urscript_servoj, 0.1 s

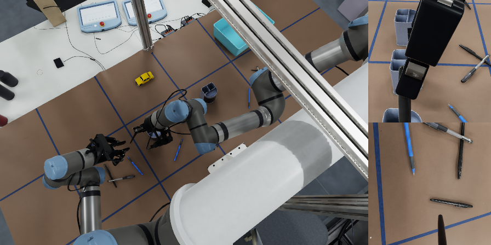R joints 20 -12 72 -72 89 -95, 419 334 325, 34 50 -80, 0 85 53, 8. L joints -71 -89 -103 -173 -159 -6, 390 423 326, -1 -71 -71, -100 1 0, 33. Camera 61 329 1361, 25 -17 -95, -56 -83 0
servoj([0.3459, -0.2049, 1.2523, -1.2637, 1.5507, -1.6637]) # right
rq_move(232) # right
servoj([-1.2324, -1.5547, -1.8019, -3.0248, -2.7780, -0.0981]) # left
rq_move(160) # left

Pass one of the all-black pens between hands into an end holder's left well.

servoj([0.4539, 0.0062, 0.9019, -1.5801, 1.6725, -1.8342]) # right
rq_move(255) # right
rq_move(162) # left
